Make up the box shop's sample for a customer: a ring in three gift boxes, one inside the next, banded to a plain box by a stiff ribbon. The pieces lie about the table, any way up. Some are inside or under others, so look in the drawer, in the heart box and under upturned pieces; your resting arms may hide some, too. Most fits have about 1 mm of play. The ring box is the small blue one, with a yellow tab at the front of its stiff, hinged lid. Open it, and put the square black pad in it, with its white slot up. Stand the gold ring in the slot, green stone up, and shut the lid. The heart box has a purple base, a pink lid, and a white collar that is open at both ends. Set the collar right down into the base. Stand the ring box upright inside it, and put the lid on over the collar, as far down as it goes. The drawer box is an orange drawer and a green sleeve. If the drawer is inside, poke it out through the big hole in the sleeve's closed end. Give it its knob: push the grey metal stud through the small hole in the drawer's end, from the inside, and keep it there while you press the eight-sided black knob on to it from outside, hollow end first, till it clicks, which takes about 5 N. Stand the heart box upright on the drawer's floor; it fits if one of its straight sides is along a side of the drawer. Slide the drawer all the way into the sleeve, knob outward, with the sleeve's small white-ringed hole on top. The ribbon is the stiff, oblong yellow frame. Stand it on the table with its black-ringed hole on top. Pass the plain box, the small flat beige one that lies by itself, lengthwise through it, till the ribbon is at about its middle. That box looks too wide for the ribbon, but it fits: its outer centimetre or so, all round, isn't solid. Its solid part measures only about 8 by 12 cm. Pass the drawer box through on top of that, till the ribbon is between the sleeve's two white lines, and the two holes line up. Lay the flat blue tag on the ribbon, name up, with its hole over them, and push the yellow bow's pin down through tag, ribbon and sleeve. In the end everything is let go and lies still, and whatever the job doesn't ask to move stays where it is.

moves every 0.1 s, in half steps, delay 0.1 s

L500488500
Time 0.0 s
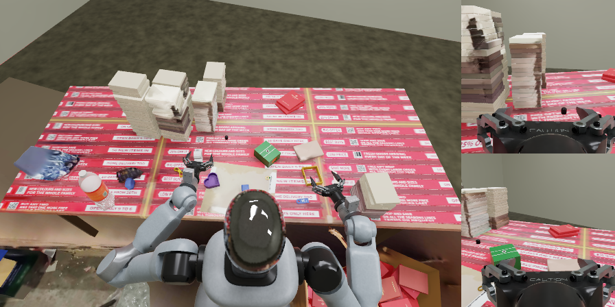C556 R594752392475526593596497527102e605758236 L457758423513528595599503486101e389756290

L500478500
Re522474492 L500472500e479472518
Re529466488 L500478500e474462519
R499504498 L500482500
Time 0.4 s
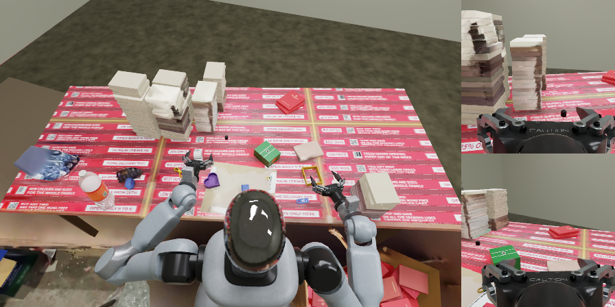C556 R594752392475526593596497526102e606756235 L457754423513528595599502486101e387753292

L503484500
Re519476494 L503482500e483474514
Re525468492 L500482500e480466517
R499504498 L500488500
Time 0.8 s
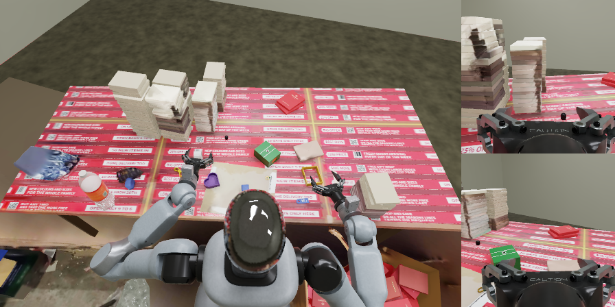C556 R594752392475526593596497526102e610752234 L457751423513528595599502486101e384749295

L502496499
hold
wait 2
R503498503496496498500 L498500494496502501500
R507498505493492495500 L495498488491506502500
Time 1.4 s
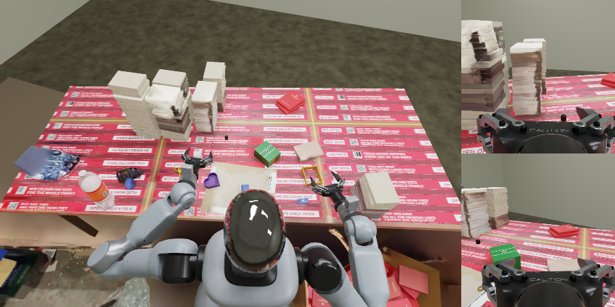C556 R593752392474527593596497527102e613749235 L457750423513528595599502486101e382745295

R519494513487486490500 L486494475481512506500e456414495
R524492519477480488500e599414552 L482494463471514506500e444372493
R532484525476478484500e611388566 L472482461471516509500
R534494524473476481500 L475486458468518509500
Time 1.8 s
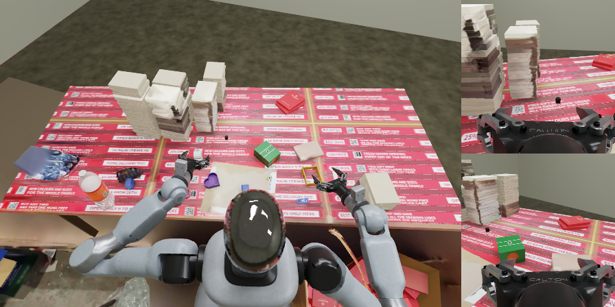C556 R595750394465540585592495539102e626739243 L454750416521545587597502476101e375728294

R536494524473476484500 L471488459468518509500
R538488526474478485500e564400582 L470486462468516509500e487382482
R539488524474478485500e553398584 L466490463469516510500
R535492523471476485500 L467496458465516509500
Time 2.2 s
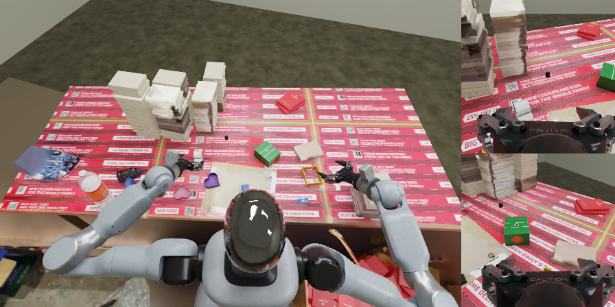C556 R601748399456561565580495559102e642717261 L449747405530567568592498461101e372696290

R539492527473478484500 L466490460465516511500e546268492
R537488529474478485500 L470484465468518512500e572282502
R526492518485488492500 L472494482482508507500
R524492516488492492500 L474500485484506506500
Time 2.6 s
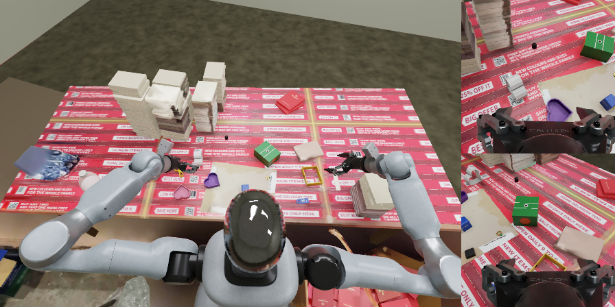C556 R606747402454574548570498571102e647704278 L445745398532581550588495452101e379663288

R522498510482486491500 L484500472477510504500e559406513
R520490517484486490500 L478494480480508507500e570400517
R519494513490494495500 L482498491490504503500
R515494511492494497500 L489500493494502502500
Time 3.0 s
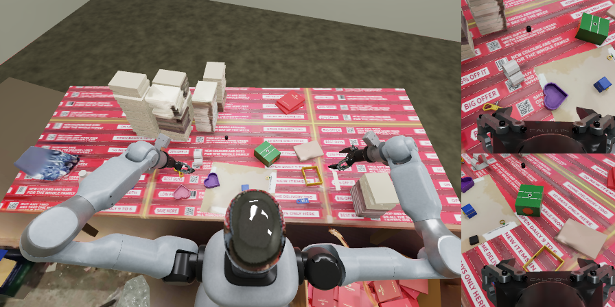C556 R609746404454582536564502577102e647697289 L442744394532587537585491448101e390647290

R516496510489490493500 L492500491493504501500e542454512
R515496511488490492500 L492498491491504502500e555440516
R515496511489492493500 L485500492493502504500
R512496508492494497500 L493500495
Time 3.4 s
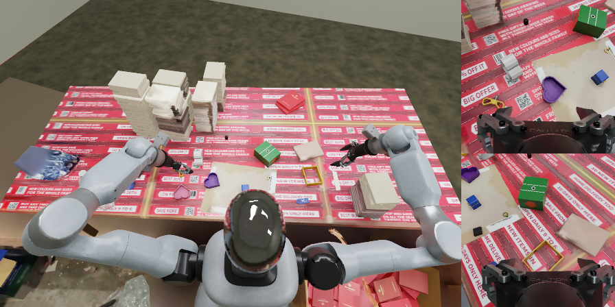C556 R611745406456586526558505581102e646692297 L440743392533589531583489446101e397639292

R512496508492494497500 L496502498498500501500e543464513
R515498508490492495500 Le555452516
R511498507493494495500e488458526 L496502498
R508500503e492470509 L497504497
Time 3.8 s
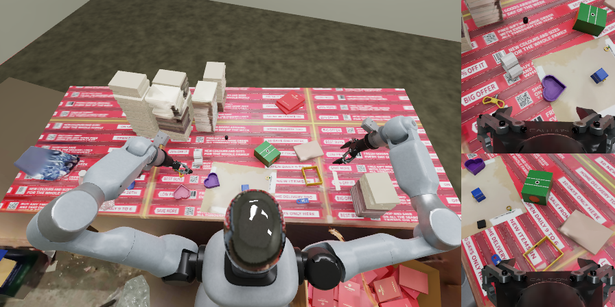C556 R613744407457588518553508584102e644688304 L440743392532590531583489446101e403633294

R508498501 Le515490508
R504498502 Le515490508
R503500500
hold
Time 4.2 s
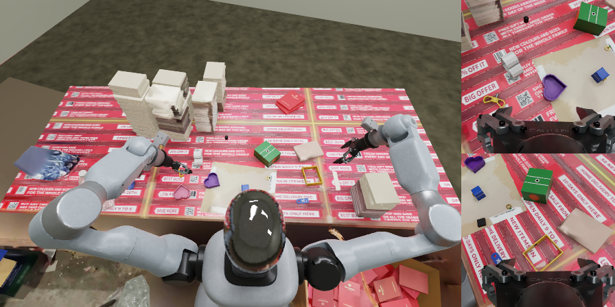C556 R614744408458589518553509584102e644684305 L440743392532590531583489446101e406632295

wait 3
L499506508500506500489
L497514518500512500489
L494526539504520499492e515500564
L493536556507528499500e513508583
